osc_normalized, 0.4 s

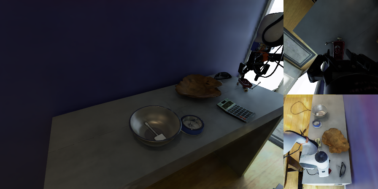R 459 -171 63, -2 -1 -100, 69 73 -2, 70. Camera 138 763 436, 74 -43 -53, -51 -86 -2

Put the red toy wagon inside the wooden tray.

[0.000, -0.004, -0.068, 0.000, 0.000, 0.000, -0.59]
